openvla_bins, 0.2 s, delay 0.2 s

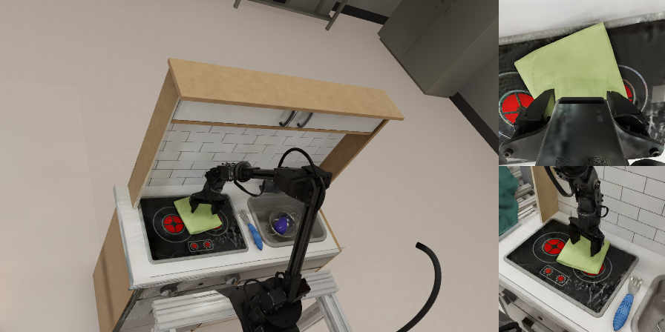R -122 113 1060, -40 63 66, 89 11 44, 54. Camera 916, 41 -62 -67

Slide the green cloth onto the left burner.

124 133 135 129 128 128 255
